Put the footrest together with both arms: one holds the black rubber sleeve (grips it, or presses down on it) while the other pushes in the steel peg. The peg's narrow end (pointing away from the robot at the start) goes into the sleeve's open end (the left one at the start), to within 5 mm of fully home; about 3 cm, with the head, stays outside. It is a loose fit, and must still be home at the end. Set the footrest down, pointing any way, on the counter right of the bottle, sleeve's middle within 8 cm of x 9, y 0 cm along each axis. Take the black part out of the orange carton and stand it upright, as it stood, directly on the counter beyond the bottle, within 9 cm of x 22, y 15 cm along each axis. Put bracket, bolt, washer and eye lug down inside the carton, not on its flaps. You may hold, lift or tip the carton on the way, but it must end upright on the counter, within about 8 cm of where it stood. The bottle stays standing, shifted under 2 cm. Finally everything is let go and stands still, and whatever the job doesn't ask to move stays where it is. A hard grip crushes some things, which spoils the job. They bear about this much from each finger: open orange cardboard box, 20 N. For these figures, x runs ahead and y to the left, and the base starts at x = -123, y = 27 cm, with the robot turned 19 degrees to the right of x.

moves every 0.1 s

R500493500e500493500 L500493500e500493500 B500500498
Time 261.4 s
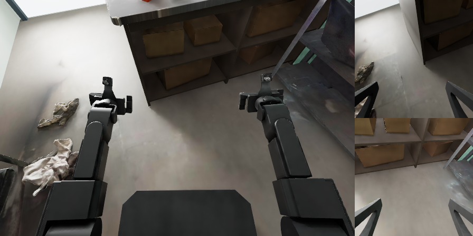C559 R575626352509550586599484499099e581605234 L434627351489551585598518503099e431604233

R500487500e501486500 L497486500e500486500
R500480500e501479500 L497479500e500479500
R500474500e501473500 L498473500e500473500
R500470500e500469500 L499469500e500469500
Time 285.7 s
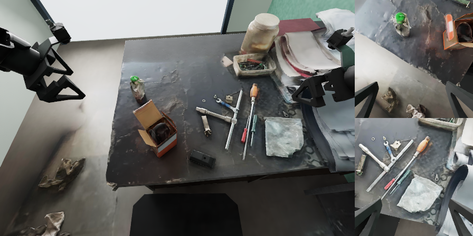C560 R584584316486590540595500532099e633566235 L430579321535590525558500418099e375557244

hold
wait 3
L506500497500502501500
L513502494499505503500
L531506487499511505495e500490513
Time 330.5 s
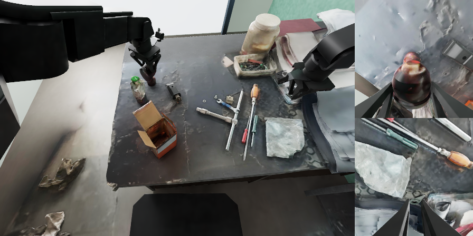C560 R592611330501600500491500600017e630539274 L467621375500600500582500442054e441534312

hold
hold
hold
L500501500
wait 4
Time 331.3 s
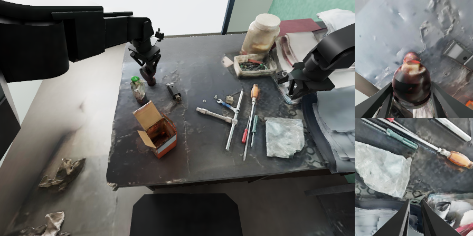C560 R592611330501600500491500600017e630539274 L467621375499600500582500442054e442535312

L501502499
L500503500
L500504500
L500500500
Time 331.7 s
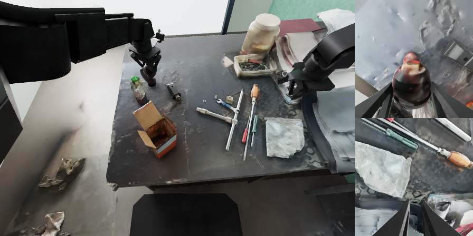C560 R592611330501600500491500600017e630539274 L468622375500600500582500442054e442535312

L500500500
hold
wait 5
L500500500500500500539
L500500500500500500539
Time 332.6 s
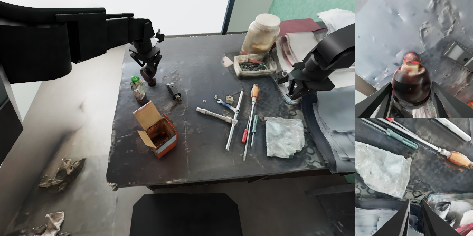C560 R592611330501600500491500600017e630539274 L468622376500600500582500442068e442535312

L500500500500500500534
L500500499500500500513
hold
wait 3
R492498498
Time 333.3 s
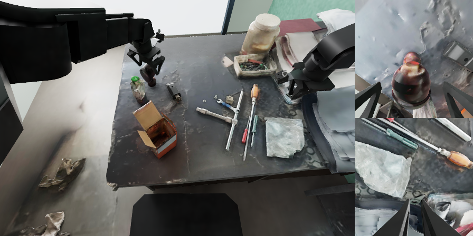C560 R592611330501600500491500600017e630539275 L468622376500600500582500442091e442535312

R485497496500498501500
R463495489500492501500 L501492499
R448494485500490500500 L500485500
R430492481499486501500 L501474501
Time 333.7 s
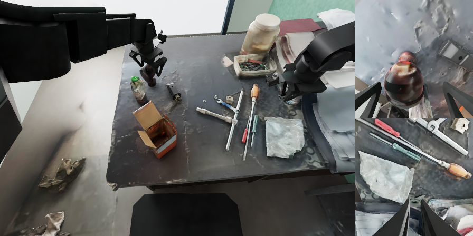C560 R581609327502600500487500599017e629539277 L469620374499600499581500441091e441534312

R419492481499484502500 L497463505
R417491480500483502500 L498447504
R420491478500483501500e465493539 L500438502
R422491477500483501500e459488542 L493437489504503495500
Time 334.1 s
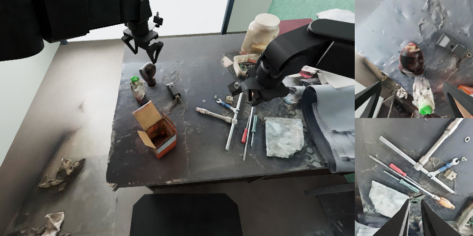C560 R552606320500600501471499596017e618540289 L467603374498600500581502441091e432523310

R424489477500483500500 L486443476506505493500
R424491475499484500500 L471464453506509491500
R424492474499485501500 L469479443508511489500
R425490477500485501500e436485537 L468488433507513489500e418499445
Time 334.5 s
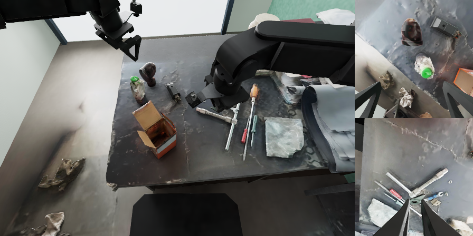C560 R524603312499600500456499590016e598539302 L453591358509599511575500434091e405513296

R426490476499485500500e430477535 L469487434508512490500e426504439
R432490480501486498500 L471485437508511488500
R434496479500489499500 L469488436508512489500
R442502482499494499500e435488514 L468488443508509491500
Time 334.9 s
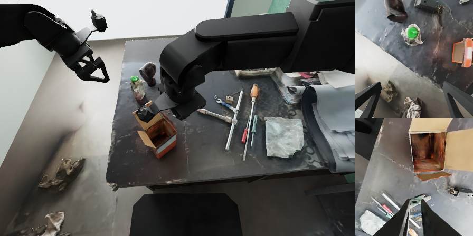C560 R497599304498600500442499582016e574534312 L440587334525595520563499423091e380513271

R446503484e437483510 L470488448507507492500
R463501492502498497500 L481489464505505493500
R474501495 L487491478504502496500
R489503497e481488501 L495493493503501498500
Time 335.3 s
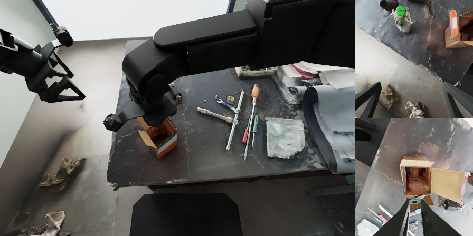C560 R484600300498600500441499581016e558530314 L431585320533591523559500419091e371514252

R495503497e488488501 L501494498
L502495502
R497500498 L502495502
R497501497 L501495502
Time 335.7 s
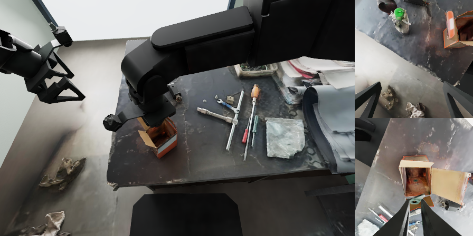C560 R484600300499600500441499581016e557528314 L432585320534591524558500418091e371514252

R497501498 L501497502
R498500498 L500498501
hold
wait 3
R501507502500498500500
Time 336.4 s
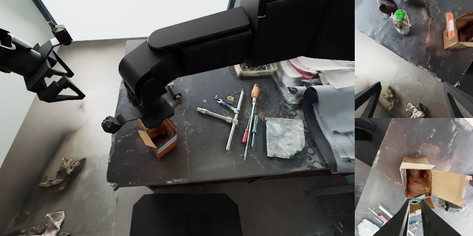C560 R483601300500600500440500580016e555528314 L432584320534591524558500418091e370513252

R502514505500496500500
R503530507500497500500e494508499
R503543504499498500500e492519498
R505552500499498498500
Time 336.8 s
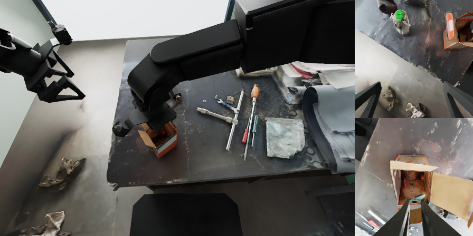C560 R484612303499600502436498577016e553531314 L432584320534591524558500418091e371513252

R502553497
R501543496
R501531497
R500520499e500521496
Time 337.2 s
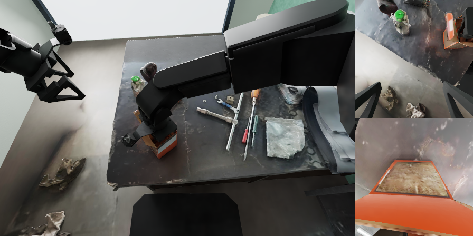C560 R484627303500600501436499577016e551541313 L432584320534591524558500418091e371513252

R501517498e501519496
R499510496499501501514
R500503499500501500507
hold
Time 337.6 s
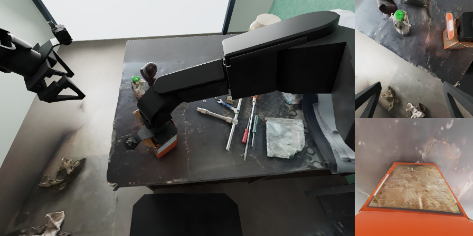C560 R484630302500600501436500577025e551545312 L432584320534591524558500418091e371513252

hold
R500502499
R500502499
hold
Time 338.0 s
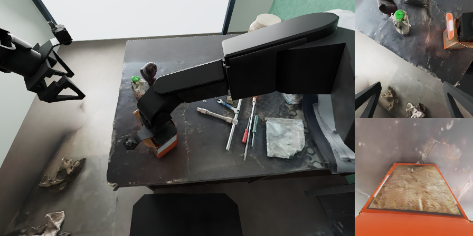C560 R484630302500600500436500577024e551545312 L432584320534591524558500418091e371513252

hold
hold
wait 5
R501492501
R501486501
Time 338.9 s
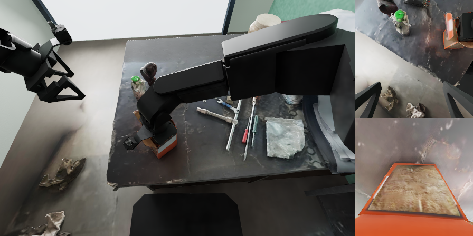C560 R484630302501600500437500577024e551545312 L432584320534591524558500418091e371513252

R500469499
R499453500
R497441502501498503500
R499440500500498503500
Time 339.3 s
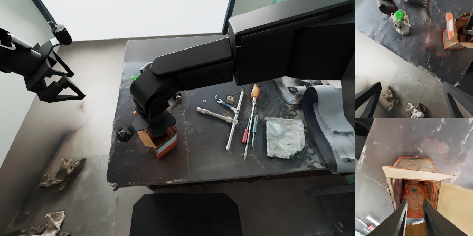C560 R484614302502600500438501578024e553536314 L432584320534591524558500418091e371513252

R502443501
R505445504
R516468516501503501500
R525489526501508501500e524476499
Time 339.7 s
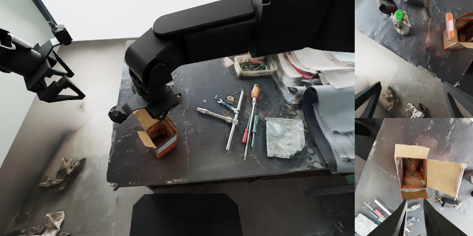C560 R487599306500600499439500580024e559524314 L432584320534591524558500418091e370513252

R537511536500512501500e531491498
R545519547502513498500
R547524549500515499500
R545528546499515500500
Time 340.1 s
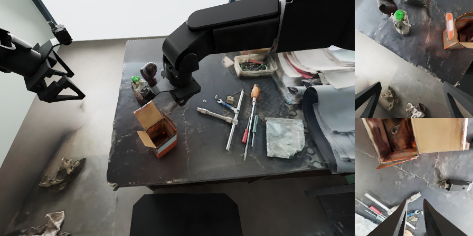C560 R502607324499600501453499588024e569525314 L432584320534591524558500418091e371513252

R545529544499515499505
R545528546500515499505
R541530543500514500500e513520496
R540534539499513499500e507524496
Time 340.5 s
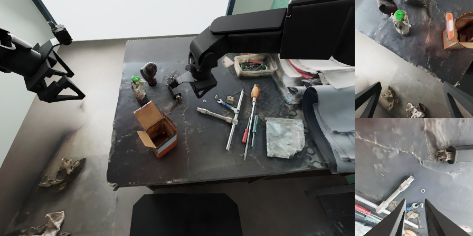C560 R518620340501600501469500595028e575532312 L432584320534591524558500418091e371513252

R528538528499509501500
R519537523500504501500
R507527512
R498518507
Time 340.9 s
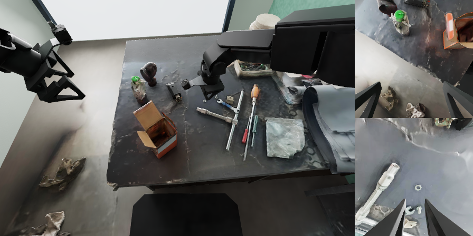C560 R527634349500600500475500597028e574541311 L432584320534591524558500418091e370513252

R494506502
R495500500
R495498498
R495498498
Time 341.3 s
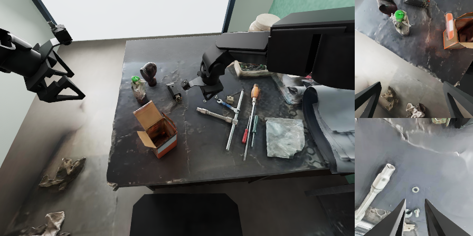C560 R527635350501600500475500597028e572542311 L432584320534591524558500418091e371513252

R494498497
R494498497
R494498498
R495498498
R496498499
R498498499
